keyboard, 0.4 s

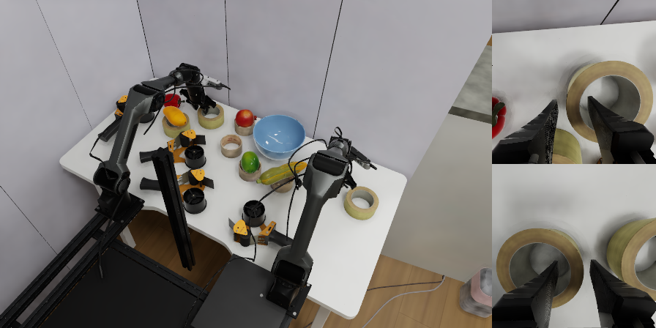R 329 1098 822, 16 98 13, 59 1 -81, 46. L -180 1099 1195, 11 98 18, 87 0 -50, 44. Camera 1144, 0 77 63, 100 -1 0

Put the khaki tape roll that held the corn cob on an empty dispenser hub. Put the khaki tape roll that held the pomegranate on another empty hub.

R> x1
